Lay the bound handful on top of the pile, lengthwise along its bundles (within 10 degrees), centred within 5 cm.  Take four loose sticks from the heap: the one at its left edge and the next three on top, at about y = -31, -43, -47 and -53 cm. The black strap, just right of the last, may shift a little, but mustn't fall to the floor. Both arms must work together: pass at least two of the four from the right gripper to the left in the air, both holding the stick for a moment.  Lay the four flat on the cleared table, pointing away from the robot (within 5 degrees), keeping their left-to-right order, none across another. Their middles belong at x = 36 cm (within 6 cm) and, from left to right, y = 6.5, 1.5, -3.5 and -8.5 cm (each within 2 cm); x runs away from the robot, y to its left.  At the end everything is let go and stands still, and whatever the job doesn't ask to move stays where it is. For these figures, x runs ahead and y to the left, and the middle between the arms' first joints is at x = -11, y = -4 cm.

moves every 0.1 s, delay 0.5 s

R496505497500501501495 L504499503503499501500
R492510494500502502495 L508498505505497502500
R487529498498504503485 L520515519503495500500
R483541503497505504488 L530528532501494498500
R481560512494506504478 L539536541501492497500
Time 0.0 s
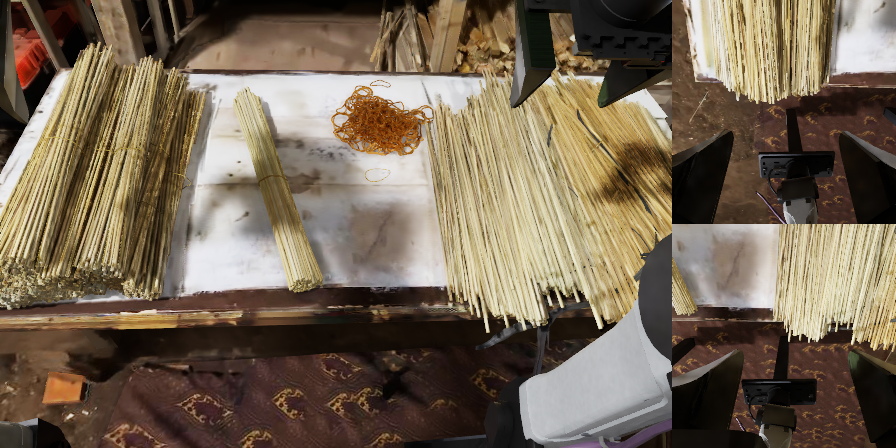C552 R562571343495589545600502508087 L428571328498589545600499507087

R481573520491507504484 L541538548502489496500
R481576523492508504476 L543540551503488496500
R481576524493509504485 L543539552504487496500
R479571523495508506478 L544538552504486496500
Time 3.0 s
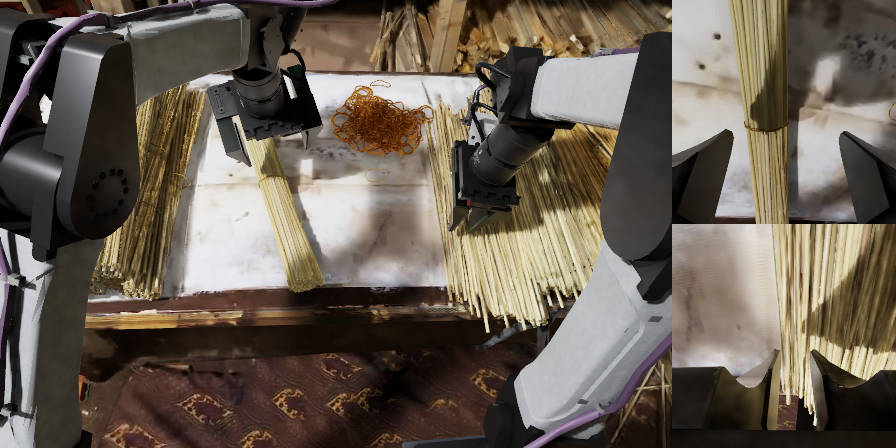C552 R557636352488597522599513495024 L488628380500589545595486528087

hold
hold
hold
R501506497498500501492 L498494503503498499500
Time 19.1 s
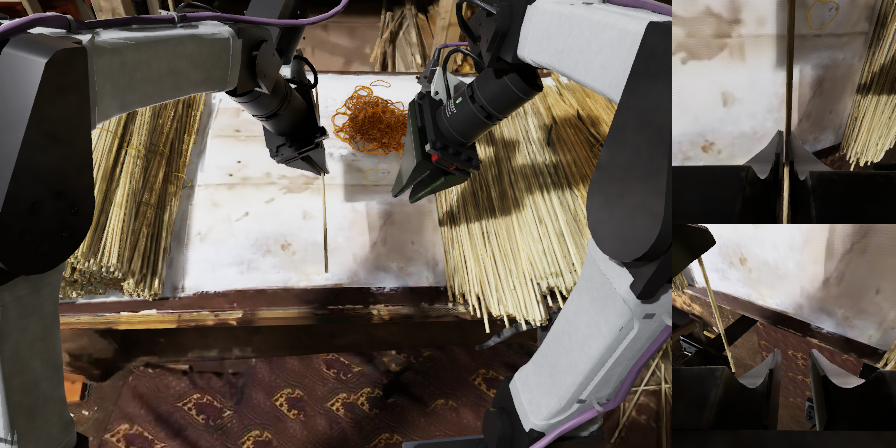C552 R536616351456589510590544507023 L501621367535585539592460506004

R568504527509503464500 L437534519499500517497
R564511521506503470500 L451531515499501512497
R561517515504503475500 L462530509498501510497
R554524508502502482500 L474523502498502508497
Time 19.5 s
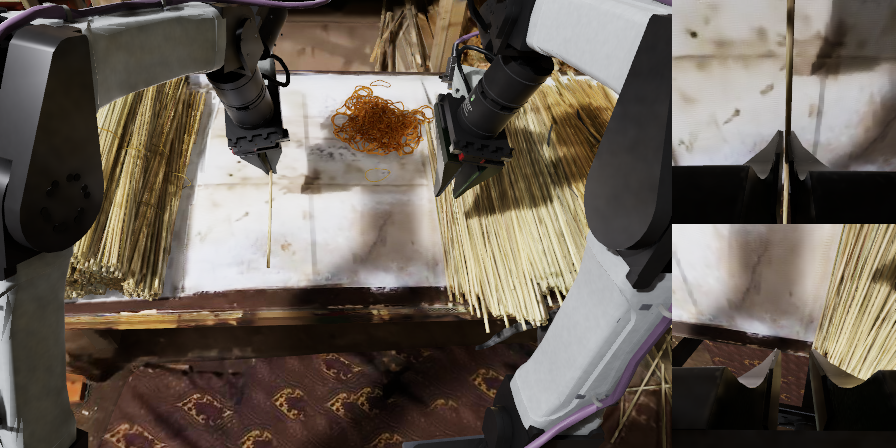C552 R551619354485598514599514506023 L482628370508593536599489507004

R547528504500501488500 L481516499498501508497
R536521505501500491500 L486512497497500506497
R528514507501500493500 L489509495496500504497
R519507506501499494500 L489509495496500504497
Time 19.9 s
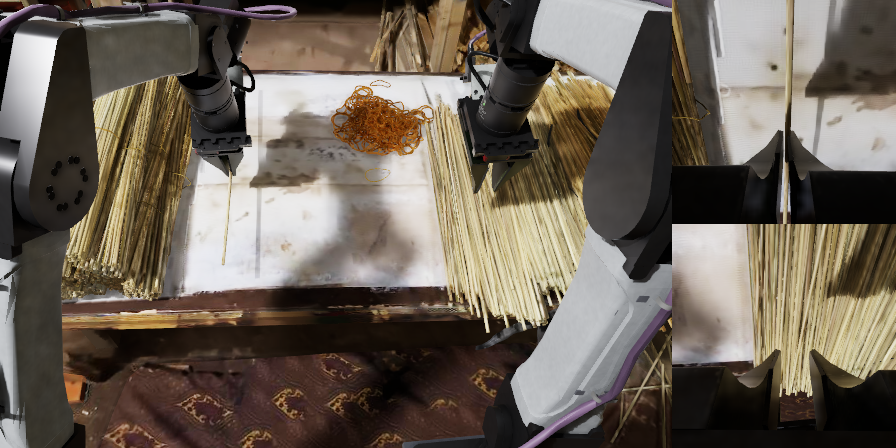C552 R567622361511597521599488504023 L469635375500593536600497508004

R514503503501500494500 L489509495496500505497
R513499504501500494500 L488509495496499505497
R512496505502501495500 L489509495496499505497
R512496504501501495500 L489509495496499504497
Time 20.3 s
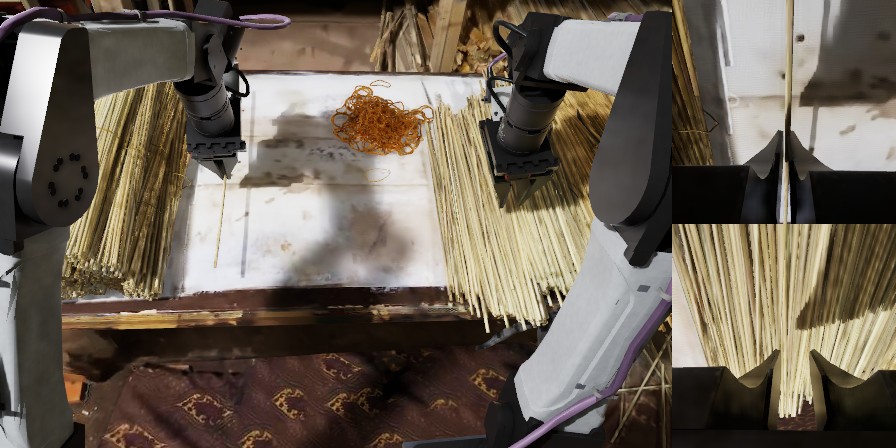C552 R576630361516597520598483503023 L468636375500593536600498507004

R512496503501501495500 L489509495496499504497
R512496503501501495500 L489509495496499505497
R512496503501502495500 L489509495496499505497
R512496503501502495500 L489509495496500504497
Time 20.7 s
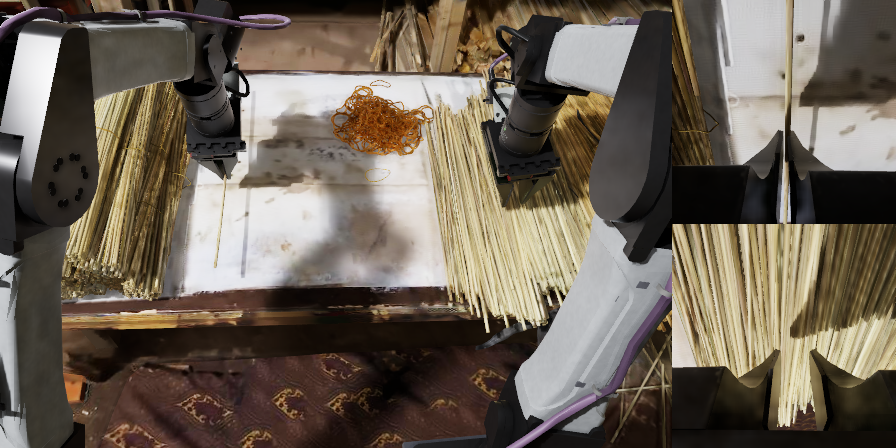C552 R577631362517596522598482504023 L468636375500593536600498507004

R512496503501502495500 L489509495496499504497
R512496503501502495500 L489509495496499505497
R512496503501502495500 L489509495496499505497
R512496503501502495500 L489509495496499505497
R510496503501501495500 L489509495496499504497
R507497503501501496500 L489509495496500504497
R504497503 L489509495496500505497
R502498503 L489509495496499505497
R502498503 L488509495496499505497
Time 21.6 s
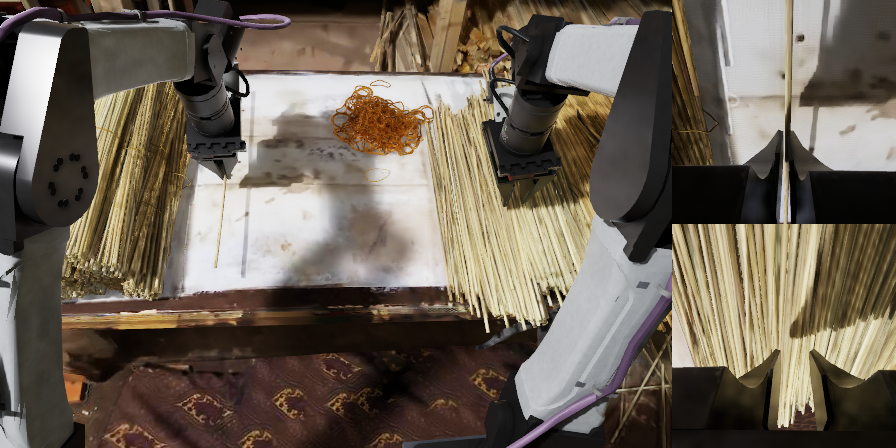C552 R578631362518596522598480504023 L468636375500593536600498507004

R501498503 L489509495496499504497
R501498503 L489509495496500504497
R501498503 L489509495496500505497
R501498503 L489509495496499505497
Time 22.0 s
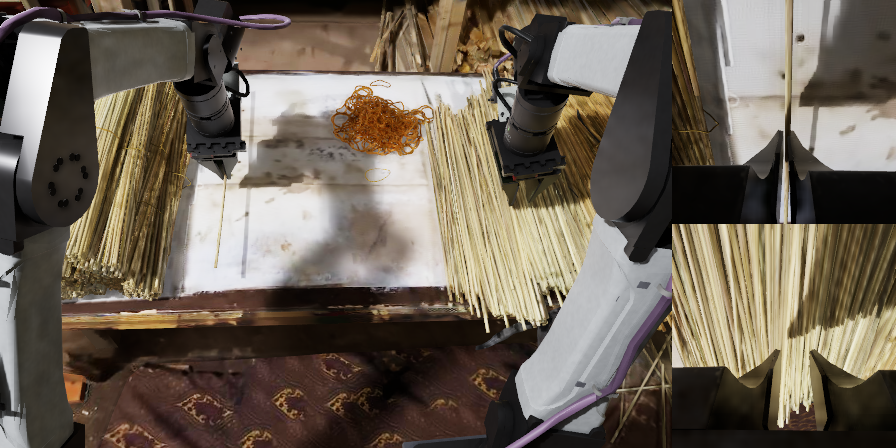C552 R580630362521595522597478503023 L468636375500593536600498507004

R501498503 L489509495496499505497
R501498503 L489509495496499504497
R501498502 L489509495496500504497
L489509495496500505497
L489509495496499505497
R503506499498501500492 L490508499499500504497
R506511498496502501492 L493506502501500503497
R508515496495502501495 L489513501500500504497
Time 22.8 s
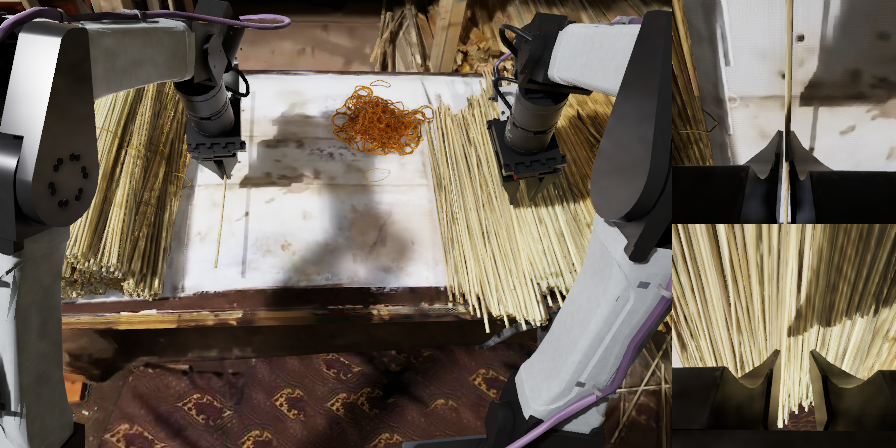C552 R580630363522595522597477503023 L468636375500593536600498507004

R508515495495502501500 L485519498499500505497
R504512495496501501500 L481524496497500506497
R500510497496500501500 L479527495496499506497
R499510497497500501500 L478524497496499506497
R499509497497500501500 L479523496496499507497
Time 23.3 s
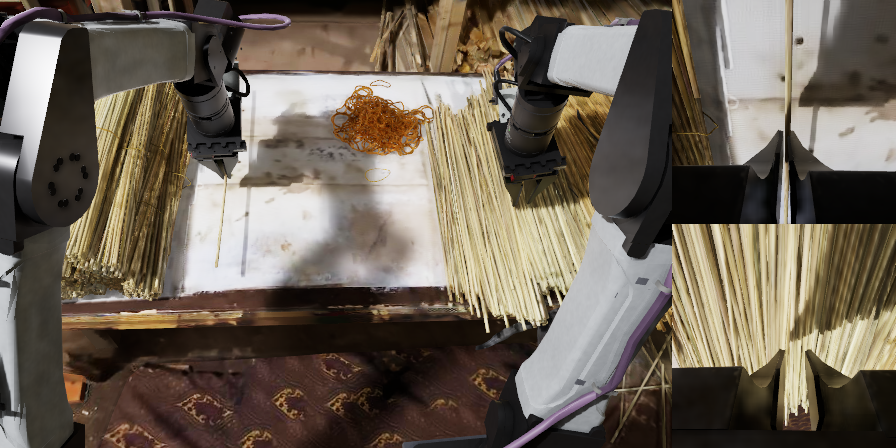C552 R581633362522596519597478502016 L468637376500593538600497507004

R499507497497500501500 L482519496496499506497
R499508497497500501500 L484515496497500506497
R498510496496500501500 L487512495496499505514
R498512495496500501500 L490512492495499504513
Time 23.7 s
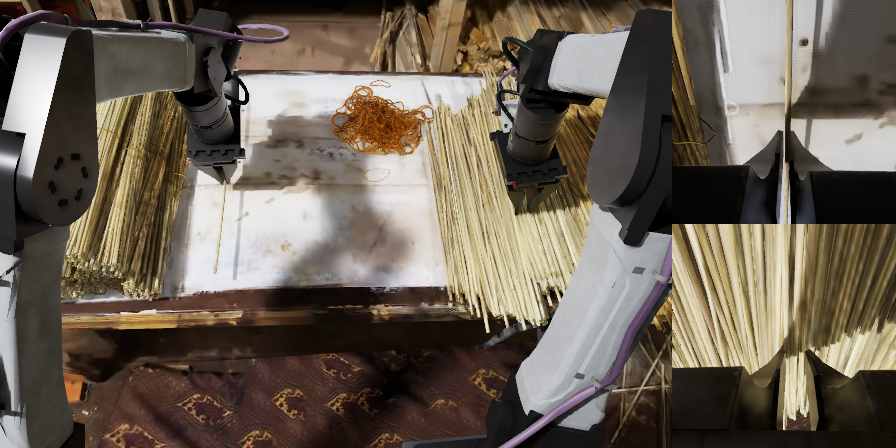C552 R582636361521597515598478502016 L467641376499593537600498507004

R498513495495500501500 L490511492495499504510
R498514494495500501500 L489511492495499504500
R498514494495499501493 L488496493497499504500
R497514494496499501493 L487480494499499504500
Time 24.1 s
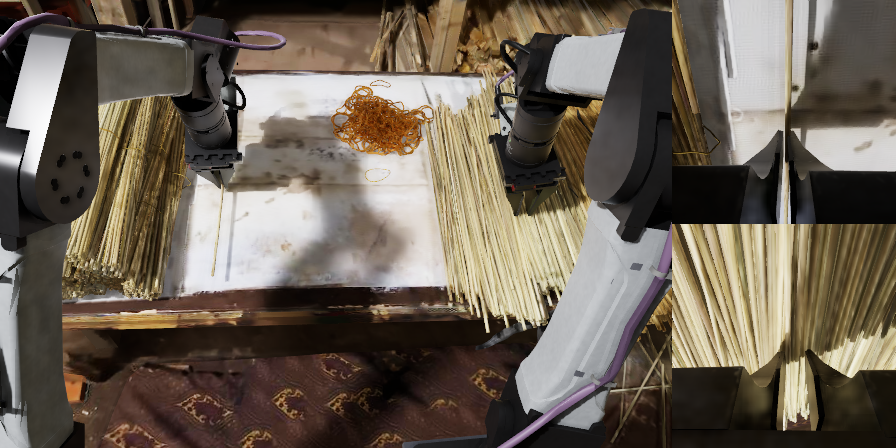C552 R583637362521597515598478502016 L466642376499593537600498506005

R497513494496499501487 L488469494499499504500
R496513494496499501491 L488458494499499504500
R496513493496499501500 L489454497501499503500
R496513493496499501500 L490456497501499503500
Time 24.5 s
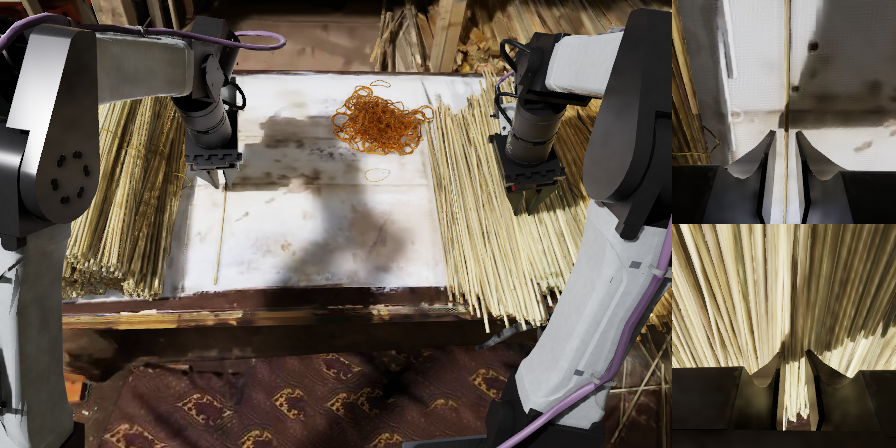C552 R583637362521597514598478502013 L466642376499593537600498506015

R496508495497499501500 L489469494500499503500
R496503496499499500497 L489480493498499504500
R496503496 L489496492496499504500
R496503496 L489507495496499504500
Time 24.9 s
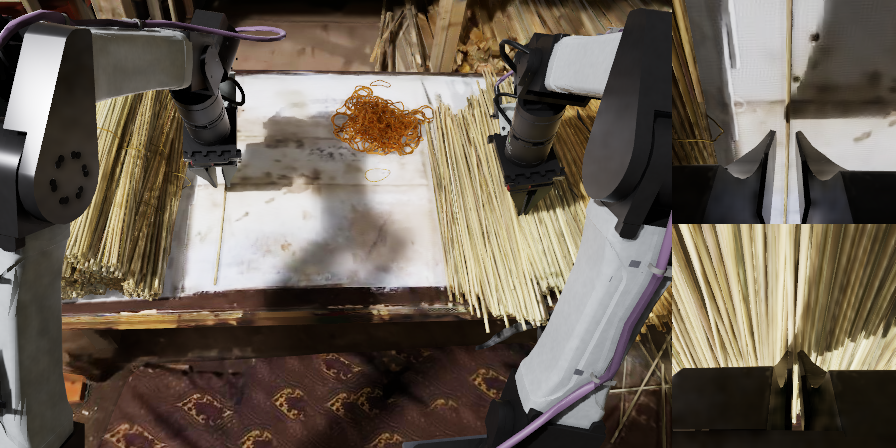C552 R583637362521597514598478502004 L466637375499593536600499506015

R496503496 L490506497497499504500
R496503496 L490506497497499504500
R496503496 L490506497497499504500
R496503496 L490505497497499504500
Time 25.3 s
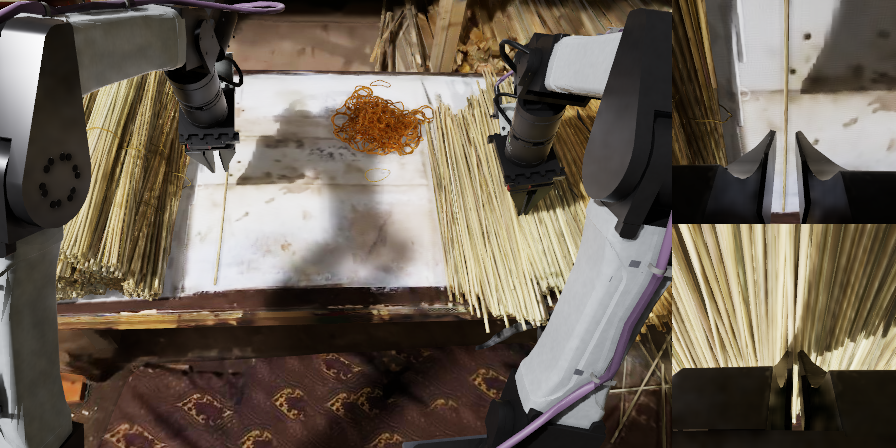C552 R583637362521597514598478502004 L466632375499593536600499506015

R497503496 L490505497497499504500
R498503496 L491505497497499503500
R498503496 L490505497497499503500
R498503496 L491505497497499503500
R498503496 L491505497497499503500
R498503496 L490505497497499503500
R498503496 L491505497497499504500
R498503496 L491505497497499503500
R498503496 L491505497497499503500
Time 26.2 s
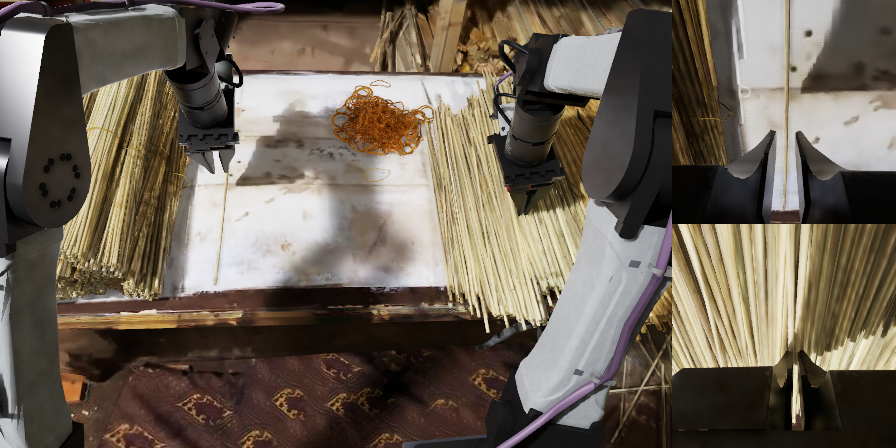C552 R583637362522597514597477502004 L466632375499593536600499506015

R498503496 L490505497497499503500
R494490495500499503497 L490505497497499503500
R490478494501499504497 L491505497497499503500
R487466493502499505497 L491505497497499503500
R484454494504499506497 L491505497497499503500
R474448492504499511497 L491505497497499503500
R464446490504499516497 L491505497497499503500
R448454482501500524497 L491505497497499503500
R435461474498499531497 L492503498498499503500
R425468467495499536497 L509485499503500496505
R420471463494499538497 L526468501509501490505
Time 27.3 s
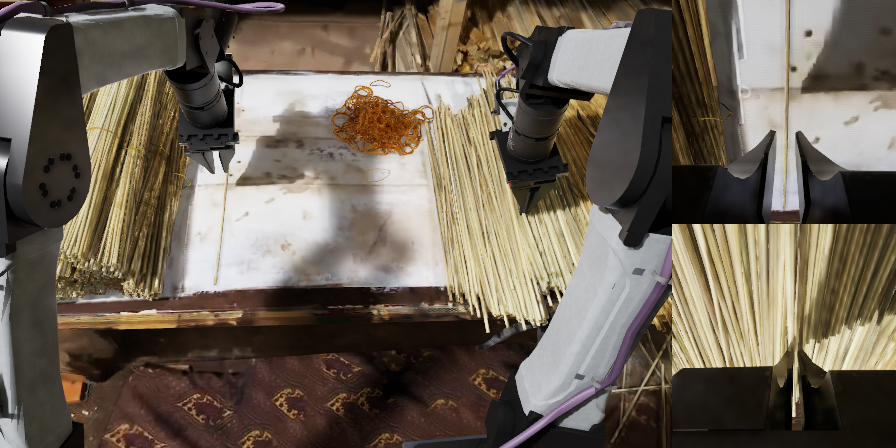C552 R581630360520597516598479503004 L466633375499593536600499506015

R418470463494500540497 L545458492509501482515
R417470461493500541497 L559449484509501475512
R418468463493500541497 L575443475508502468522
R419466465493500542497 L583442470507501465515
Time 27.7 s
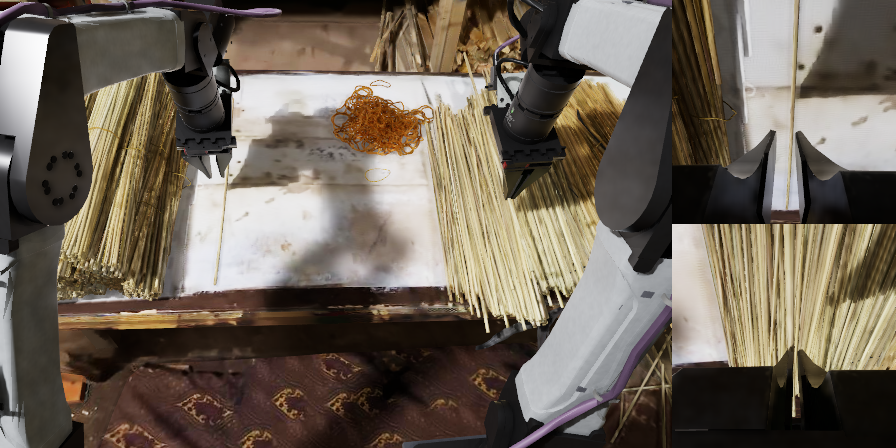C552 R567622356499599516600500505004 L465634374498594533600500507017

R422469473495499540497 L583446468505501463522
R425472482498499538497 L582447469503501463514
R433482492500500532497 L573458477503500467513
R439490498501500527497 L564467485503500471505
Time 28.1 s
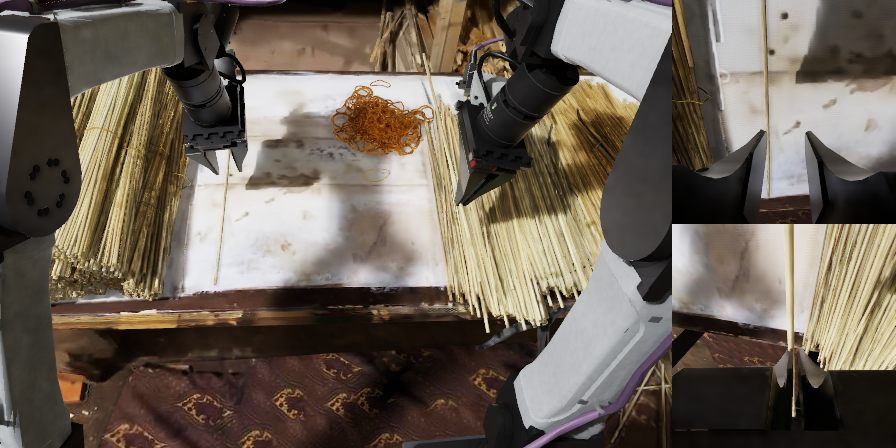C552 R547618348467594512594532507004 L475625370512592537599484506036

R449501503499501522497 L550494497501499480500
R455511506497501518497 L539515506499499486500
R465509508497501515497 L532521512500500490495
R472506507496501512497 L527529512499501493495
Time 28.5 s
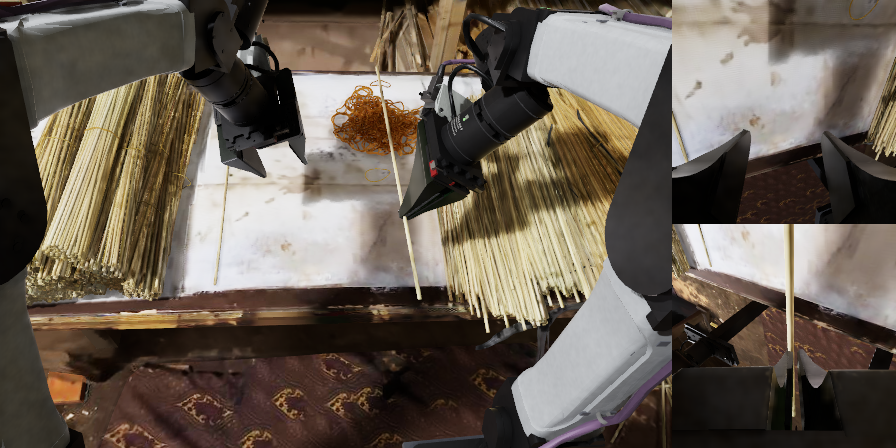C552 R527616340441580505581559505004 L497615361538584538590457505060

R481496506498501510497 L523520507500501494495
R486490504499501509497 L521509505502501494500
R492489505501500506497 L518499503503501494500
R496491508502500504497 L515498501503502495500
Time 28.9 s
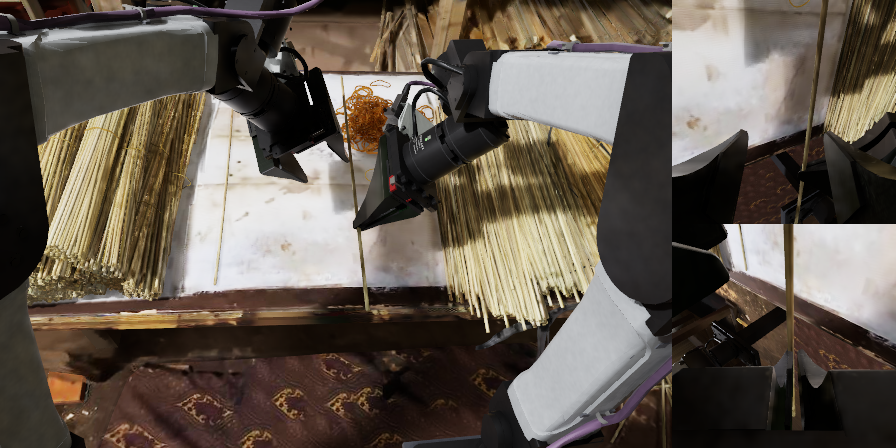C552 R515623340432573504573568504004 L507617361548579538584446507061

R496491506502499503497 L508499501502501497500
R496491505502499504497 L503501502502500500500
R496491505501499504497 L503501501
R496491505501500504497 L504501501
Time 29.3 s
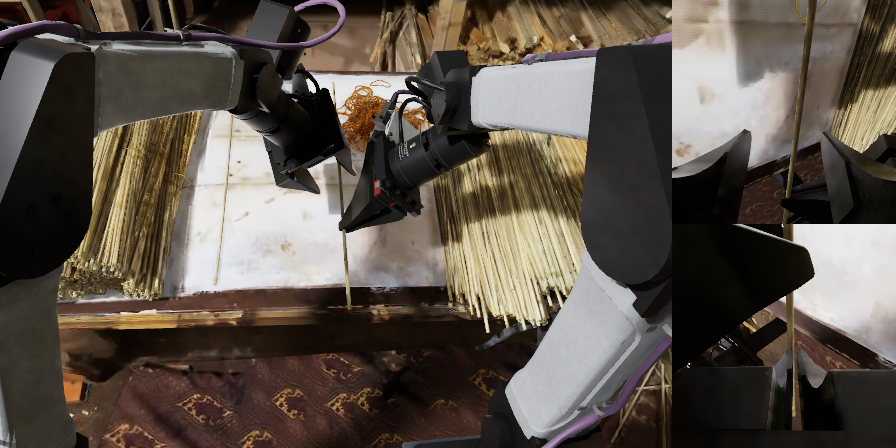C552 R513624342430571505571570504004 L510623364548579537583445508057

R496491504501499503497 L504501501
R495491504501499503497 L504501501
R496491504501499503497 L504501501
R496491504501499504497 L504500501
R496490504501499504497 L504500501
R496490504501499504497 L504500501
R496491504501499504497 L504500501
R496490504501499504497 L504500501
R495490504501499504497 L504500500
R495491503501499504497 L503501500
R495491503501499504497
R496491504501499504497
R496491503500499504497
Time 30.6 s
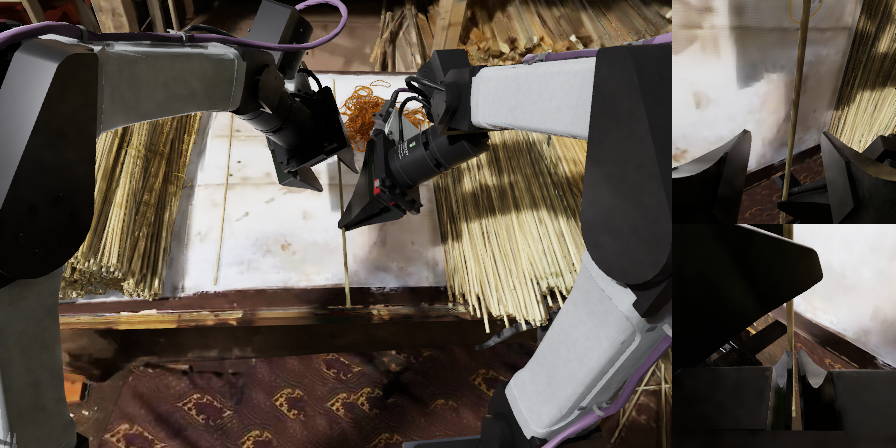C552 R513624343430571506571570504004 L511623364549579538583445508057

R496491503500499504497
R495491503500499504497 L506502504501499499483
R495491503500499504497 L512503509502499498483
R495490503500499504497 L511503508502499498489
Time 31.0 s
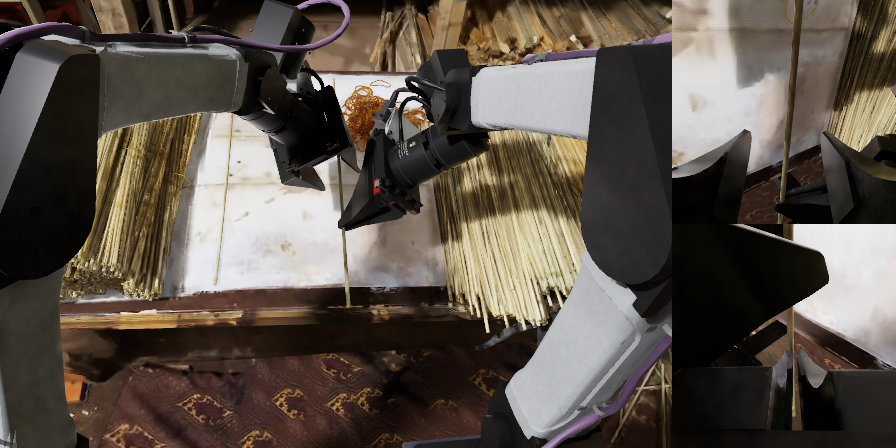C552 R513624343430571506571570504004 L512623364549578539583445507057

R496490503500499504497 L508499507
R496491503500499504497 L501496504501499499500
R496491503500499504497 L497497501500499500500
R495491503500499504497 L497497501500499500460
R495490503500499504497 L497497501500499500460
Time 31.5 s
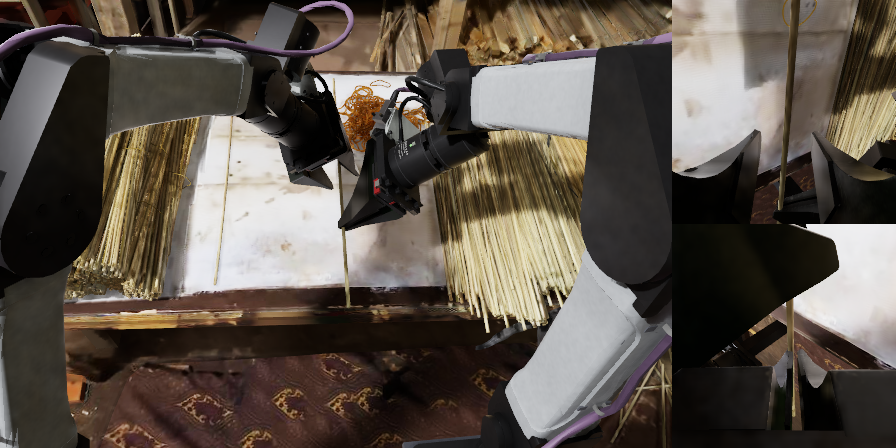C552 R513624343430571506571570504004 L514626365549578538583445507040

R495491503500499504497 L497497501500499500479
R495490503500499504497 L499496501
R495490503500499504497 L499496501
R495490503500499504497 L499496501
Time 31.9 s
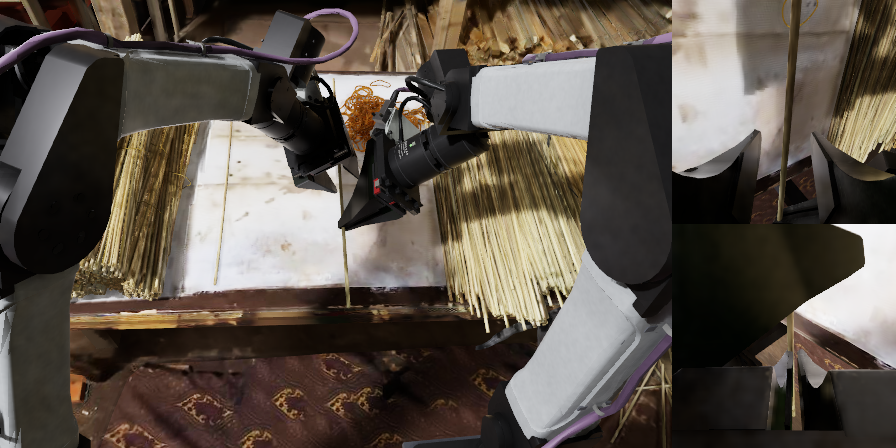C552 R513624343430571506571570504004 L514626365549578539583445507021

R496490503500500504497 L499496501
R496490503500500504497 L499496501
R495490503500500504497 L499496500
R495490503500499504497 L499496500
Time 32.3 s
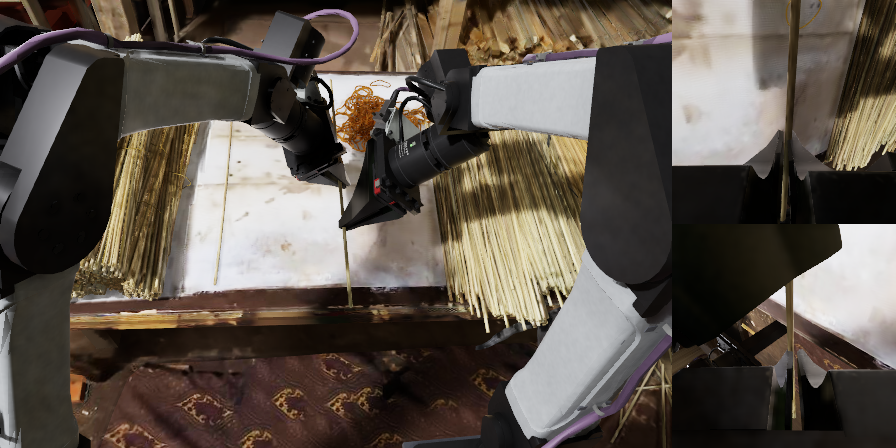C552 R513624343430571506571570505004 L514627365548579539584446506003

R495490503500499504497 L500496500
R496490503500500504497 L501496499
R495490503500500504497 L501496499
R495490503500500504497 L501496499
R495490503500499504497 L500496499
R496490503500500504497 L500496499
R496490503500500504497 L500496499
R495490503500500504497 L501496499
R495490503500499504497 L501496499
R495490503500499504497 L501496499
R496490503500500504497 L501496499
R496490503500500504497 L501496499
R495490503499500504497 L501496499
R495490502500499504521 L500496499
R495490503500499504521 L501496499
R496490503500500504517 L501496499
R496490503499500504500 L500496499
R495490503499500504500 L500496499
R495490503500499504500 L500497499501503500498
R495490502500499504500 L500497499501503501498
R503485497500500502500 L500497499501503501498
R510480491500500500500 L501497499501503501498
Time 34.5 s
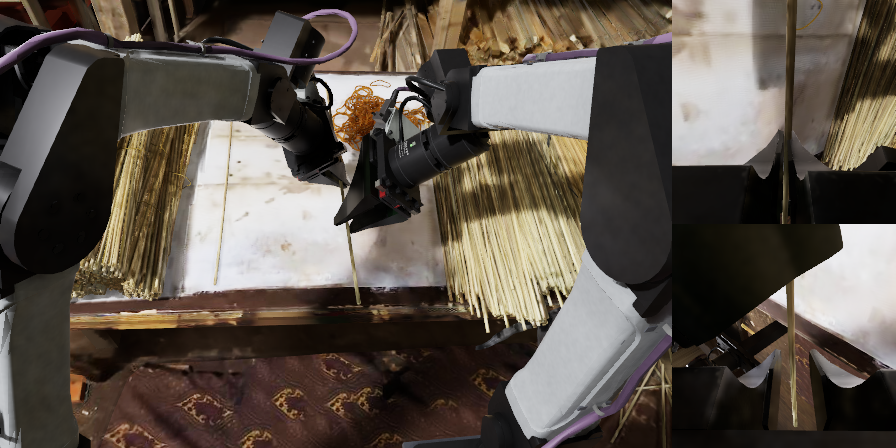C552 R513624343430571506572570505023 L514627365548579539583445510003

R524473492501500497500 L500496499501503500498
R536466494502500495500 L500497499501503501498
R553471501501500489500 L494497500501504504498
R564481505500499484500 L488497502500504508498
R573489504499498478500 L476498506500504516498
R578496502498498474500 L465500513500504524498
